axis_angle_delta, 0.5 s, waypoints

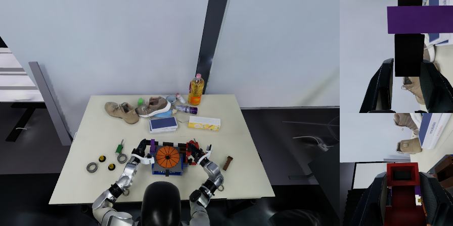R 406 -112 158, 75 67 -1, -2 0 -100, 33. L 410 126 160, 96 -27 -1, -1 0 -100, 26. Camera -84 -17 987, 66 2 -75, 7 -100 3

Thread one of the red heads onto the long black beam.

right position: -0.1 1.4 0.6; rotation: -0.32 -0.56 0.76 2.5; gripper: 5.2
left position: 0.0 0.0 0.0; gripper: 0.0
